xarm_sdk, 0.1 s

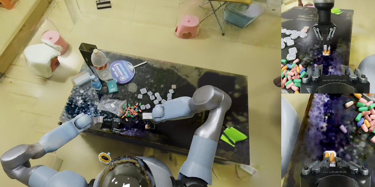R 369 -90 17, 0 20 -98, 100 0 0, 13. L 346 60 92, 0 -82 -57, -100 1 0, 49. Camera 71 -37 1253, 41 -1 -91, -3 -100 -1
right.set_servo_cartesian([369.5, -89.8, 17.4, 179.9, -11.8, 90.3])
right.set_gripper_position(108)
left.set_servo_cartesian([346.2, 59.7, 92.4, -179.8, -55.0, -90.5])
left.set_gripper_position(400)

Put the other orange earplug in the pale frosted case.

right.set_servo_cartesian([369.4, -90.5, 25.2, 179.9, -11.7, 90.2])
right.set_gripper_position(114)
left.set_servo_cartesian([345.9, 59.6, 92.3, -179.8, -55.0, -90.5])
left.set_gripper_position(408)
